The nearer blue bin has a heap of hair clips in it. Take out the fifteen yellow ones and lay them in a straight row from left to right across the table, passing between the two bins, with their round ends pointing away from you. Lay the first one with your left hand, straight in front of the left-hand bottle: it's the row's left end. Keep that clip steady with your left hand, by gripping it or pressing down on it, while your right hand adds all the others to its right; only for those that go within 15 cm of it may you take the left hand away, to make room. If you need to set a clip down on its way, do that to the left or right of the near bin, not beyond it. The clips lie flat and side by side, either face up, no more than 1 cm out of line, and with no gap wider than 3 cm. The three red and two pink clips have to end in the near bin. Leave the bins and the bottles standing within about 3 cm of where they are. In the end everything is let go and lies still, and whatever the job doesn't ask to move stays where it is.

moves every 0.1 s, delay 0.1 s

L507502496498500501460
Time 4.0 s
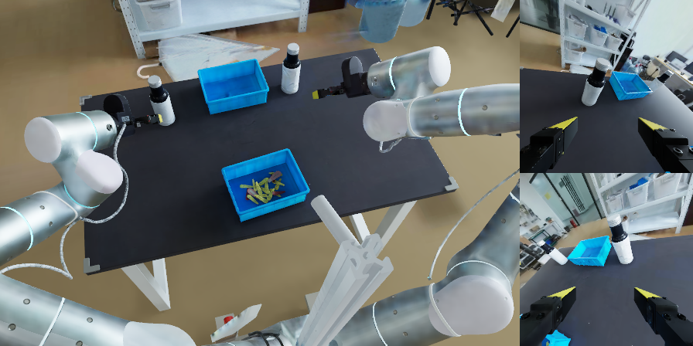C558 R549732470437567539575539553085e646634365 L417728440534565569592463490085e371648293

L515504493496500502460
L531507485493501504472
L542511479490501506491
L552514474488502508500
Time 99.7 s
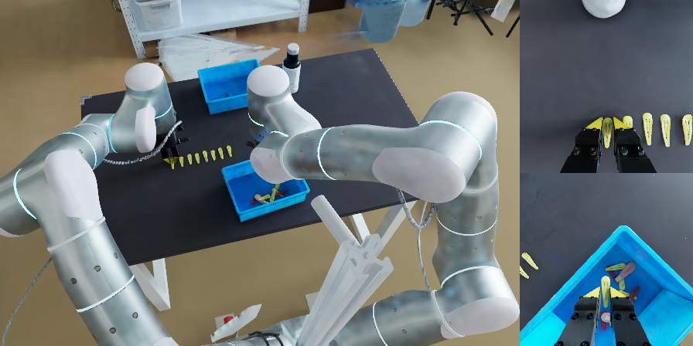C558 R505756413501600499589499455011e570621337 L427772433500600500598500520012e408643328

R498486503
R498493502
R499497501
R499498501
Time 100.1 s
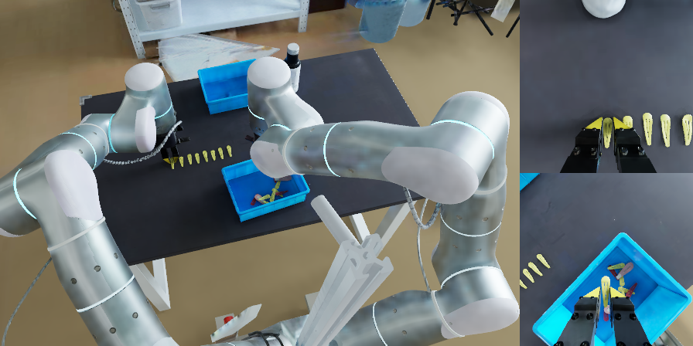C558 R504751414500600500589500455011e573619335 L427772433500600500598500520012e408643328

R499498501
R499498501
R499498501
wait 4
R495500506500496500500
R491500511500493500500
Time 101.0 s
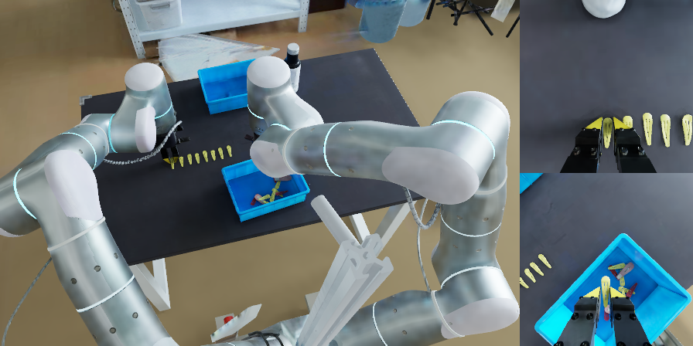C558 R504750414500600500590500456011e573619336 L427772433500600500598500520012e408643328

R480502523500487500500
R473503531499481500500
R463503541499477501500
R458503547499474501500
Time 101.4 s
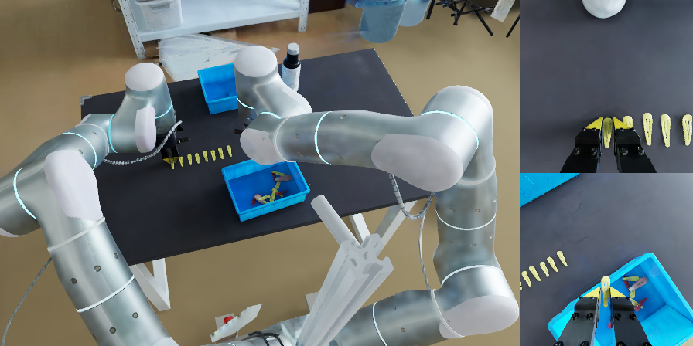C558 R496749424501600500598499479011e570624345 L427772433500600500598500520012e408643328

R457514546499473502500
R459526543500474502500
R476544524499483501500
R490555507498491500500
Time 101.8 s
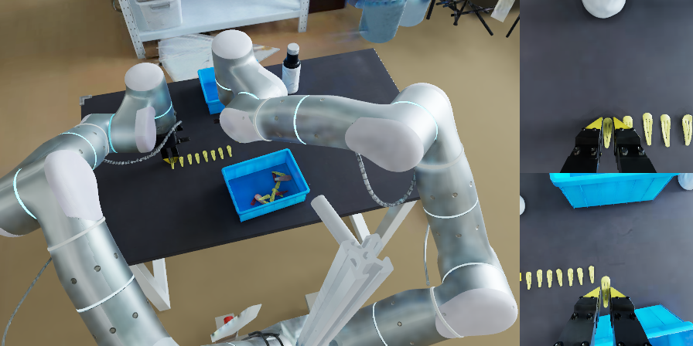C558 R481754441500600501598500518011e564638360 L427772433500600500598500520012e408643328

R500549497498496499500
R501537496
R501523497
R501517497
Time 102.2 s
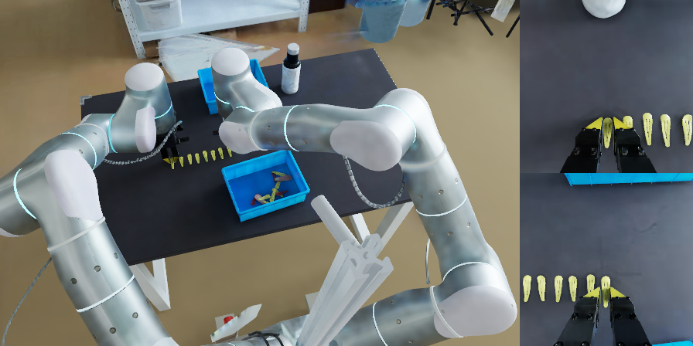C558 R480769443500600500597500523011e560646365 L427772433500600500598500520012e408643328

R501510497499500500504
R501506497
R500502498
R500499498
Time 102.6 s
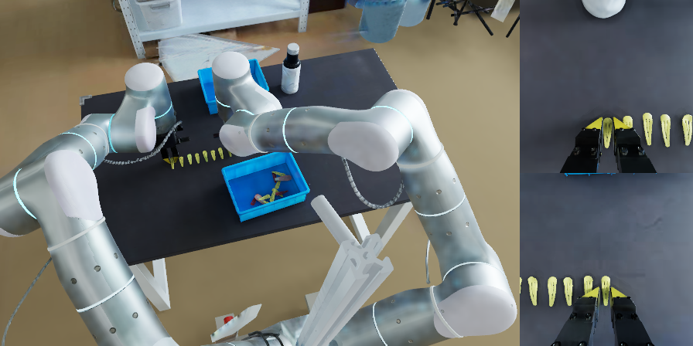C558 R480771442500600500597500523013e560647366 L427772433500600500598500520012e408643328

R500500498
hold
R500501498
R500501498
R499501498
R500501498
R500501498
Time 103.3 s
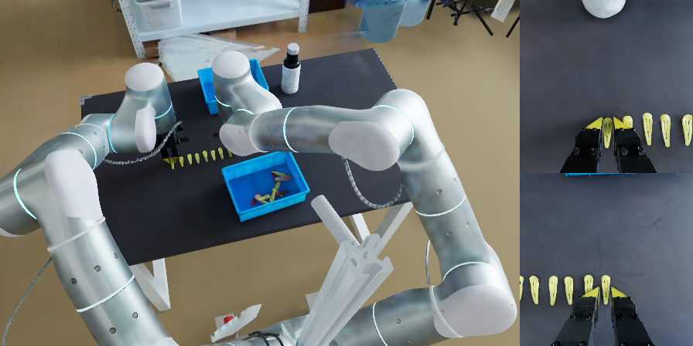C558 R480771442500600500597500523014e560647366 L427772433500600500598500520012e408643328

hold
hold
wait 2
R500492500
R500483500
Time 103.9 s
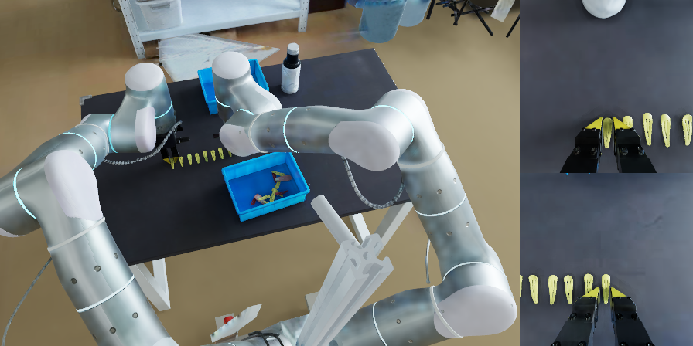C558 R480771442500600499597500523014e560646366 L427772433500600500598500520012e408643328

R499462501501494500500
R499447501501490500500
R515448489501478502521
R533458477501467503521
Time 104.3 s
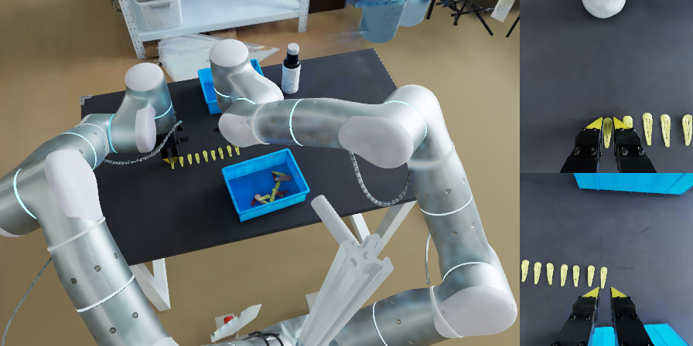C558 R482758441501600499593499537018e566640364 L427772433500600500598500520012e408643328

R552480462499465501511
R560494457499464500500
R559500457499467499500
R554501460498470499500
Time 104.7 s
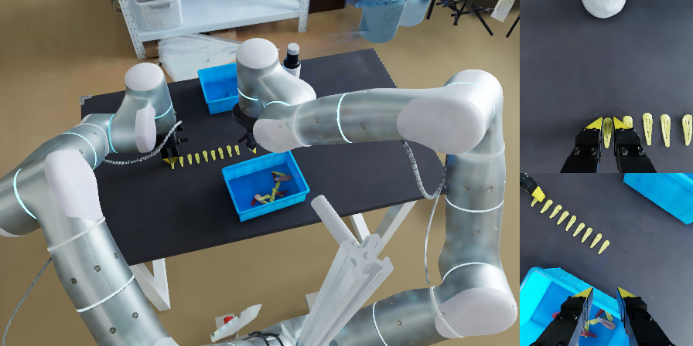C558 R500750429500600501561499580034e588627361 L427772433500600500598500520012e408643328

R539499471499478500500
R526499480499487501500
R514500490499494500500
R505500497
